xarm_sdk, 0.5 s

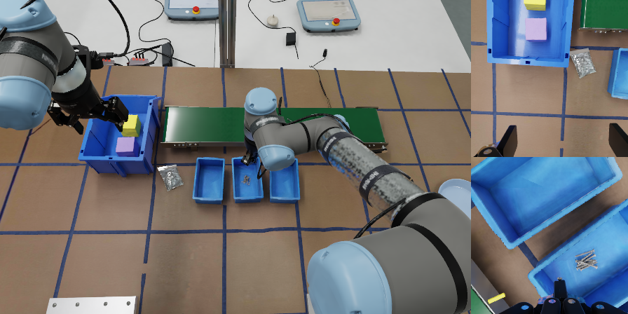R 530 -103 16, 0 0 -100, -82 57 0, 1. L 461 277 306, 1 -1 -100, 6 -100 1, 88. Camera 77 -17 915, 46 -3 -89, -1 -100 2
right.set_servo_cartesian([530.0, -103.0, 16.3, -180.0, 0.2, -125.1])
right.set_gripper_position(12)
left.set_servo_cartesian([461.2, 276.8, 305.9, 179.3, -0.7, 3.6])
left.set_gripper_position(850)

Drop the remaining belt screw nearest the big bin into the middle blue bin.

right.set_servo_cartesian([493.0, -82.1, 1.6, -180.0, 0.1, -125.4])
right.set_gripper_position(1)
